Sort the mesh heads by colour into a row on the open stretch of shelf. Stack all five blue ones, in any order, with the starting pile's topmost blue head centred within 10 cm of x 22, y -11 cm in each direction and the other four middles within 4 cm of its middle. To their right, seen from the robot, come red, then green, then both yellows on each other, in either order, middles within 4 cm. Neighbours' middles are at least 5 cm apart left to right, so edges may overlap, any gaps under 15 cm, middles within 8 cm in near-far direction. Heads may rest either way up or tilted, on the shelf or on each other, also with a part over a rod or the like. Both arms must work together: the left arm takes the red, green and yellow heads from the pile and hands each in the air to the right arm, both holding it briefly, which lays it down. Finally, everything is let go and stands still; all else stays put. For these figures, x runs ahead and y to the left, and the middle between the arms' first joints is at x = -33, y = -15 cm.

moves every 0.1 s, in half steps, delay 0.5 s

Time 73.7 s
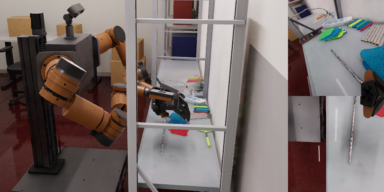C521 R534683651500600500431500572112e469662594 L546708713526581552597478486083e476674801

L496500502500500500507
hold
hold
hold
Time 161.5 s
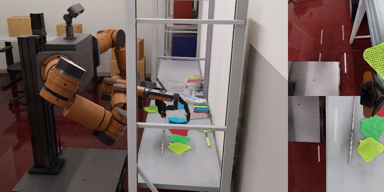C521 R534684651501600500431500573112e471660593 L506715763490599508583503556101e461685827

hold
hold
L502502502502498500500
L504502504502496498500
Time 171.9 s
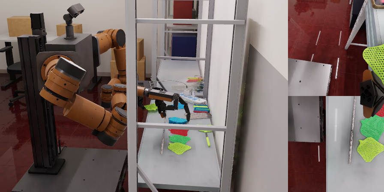C521 R534684651501600500431500573112e471660593 L510713765503599517572486568083e459685817

hold
hold
hold
L502484496498500500500
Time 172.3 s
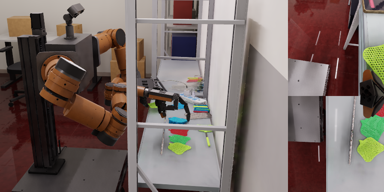C521 R534684651501600500431500573112e471660593 L515709765504599517572486568083e463684817

L503468492496502498500
L508450479493504495500
L513436468491506493500
L519436452487508491500
L524442439485510490500
R502494504513498507500 L525450435483510488500
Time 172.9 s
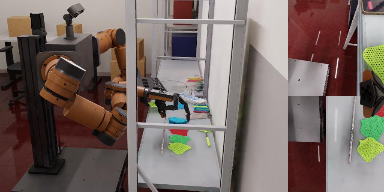C521 R534684651501600500431500573112e471660593 L515706764504599515572487568083e464683816

R505490508524496514500 L525458433482510486500
R509482511541496524500 L527460433484512486500
R512476517558494532500e496516460 L527460431485512488500
R514474517560494534500e489522459 L527460433483512488500
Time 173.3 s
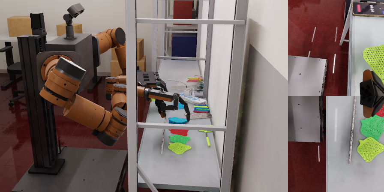C521 R534684651501600500431500573112e471660592 L519693754511599506575488564083e468681811

R512476519562496535500 L527460433483512488500
R514476519562494533500 L527460433485510488500
R514478517562494533500 L527460431482510486500
R514478517562496535500 L527460433482512486500
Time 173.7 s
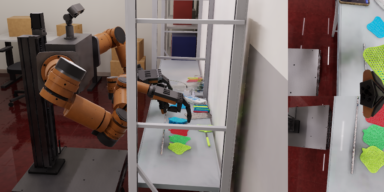C521 R536680655482593531431466564112e472661586 L525683738521597491580488559083e472678806

R514478519562494535500 L527460433485512488500
R516480518562494533500 L527460433485510488500
R516482518560496534500 L527460433484510486500
R514484521560494536500 L527460433484510486500
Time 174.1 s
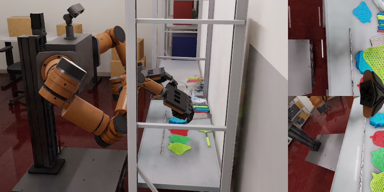C521 R538675660458560568444424533112e469665578 L531674722530592475584488553083e475674801

R515484523562494535500 L527460433485510488500
R515484523560496536500 L525464437485510488500
R515486523558494534500 L524466441485510488500
R512488517545496523500 L518476458491508493500
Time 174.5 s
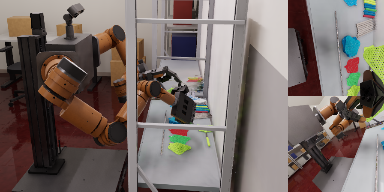C521 R541670665444508583467406488112e466669574 L537666707536584460587486547083e479670796

R507492511528498517500 L511484475495504494500
R503496506513500509500 L505490487
hold
hold
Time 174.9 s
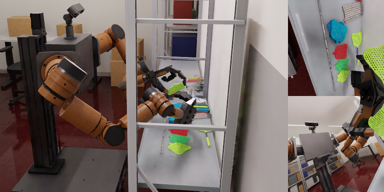C521 R544666671445453569495420441112e464672577 L543657691539574446589483541083e481665789

hold
hold
R490486515
R479472530498500498500
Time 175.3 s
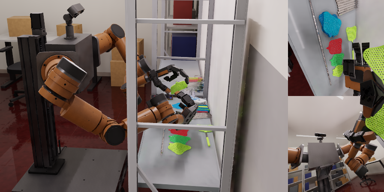C521 R545665672448443564499425434112e464672580 L544656689540572444590482541083e481663787

R470470539496500496500
R468468542
R475478529
R486488516e503498490
R495494507e506496485
hold
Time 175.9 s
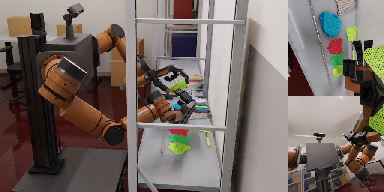C521 R541659678448445565498424435112e463673581 L544655689540572444590482541083e481663787

R500500502498502496500
R502500502496504496500
R500500502496506496500
R500500502497506494500
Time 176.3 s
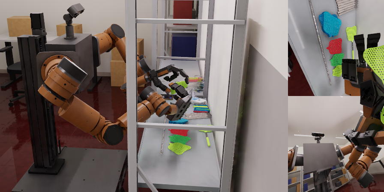C521 R538657682448445565498424435112e462673581 L544655689540572444590482541083e481663787

R500500502498504496491e500500484
R502500502498504498492e504496481
R500504500498502498487
R500500500498500498487
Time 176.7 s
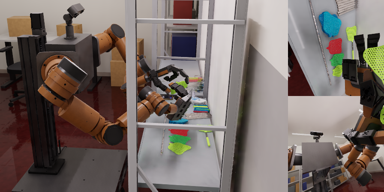C521 R538657682449448568495423437112e461673581 L544655689540572444590482541083e481663787

hold
hold
hold
hold
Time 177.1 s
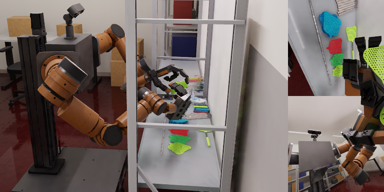C521 R538657682450449570492422438093e461674579 L544655689540572444590482541083e481663787

hold
hold
hold
hold
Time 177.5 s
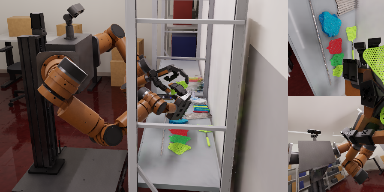C521 R538657682449450570492422438090e461674579 L544655689540572444590482541083e481663787

hold
L500500500500500500526
L500500500500500500526
L500500500500500500507
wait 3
L495490509
L488480517
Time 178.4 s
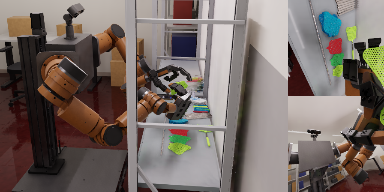C521 R539657682449450570492422438090e461674579 L544655689540572444590482541109e482663787

L484480542503492506500
L485482566505484511500
R499508494490502497500 L496510577508476519495
R498514486477504494500e513488474 L505536586513468523495
R497524476459504488500e525478467 L509544584513466525500
R497534468442504484500 L513548581513464525500
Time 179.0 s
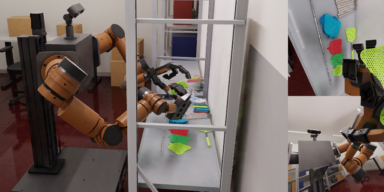C521 R539657682449450570492422438090e461673578 L541651696541575448588484545109e481665789

R496530466440506482500 L515552581511466525493
R498530466438506481500 L515554581511468525494e501494494
R496532466436506483500 L519558580509472525500e512494501
R496532464438506483500 L525558578505476526500
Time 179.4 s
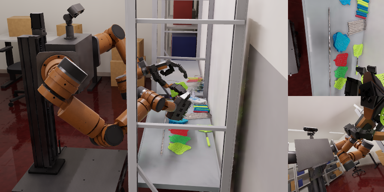C521 R538662678449473582485409460090e465670575 L543659716538586466576492565104e478666789

R496534462438506481500 L527564580503478528500
R495536458436506483500e520470554 L529568577503480528500
R495540452436504483500e508480557 L531568577503480528500
R493542451440506482500 L531568577501480528500
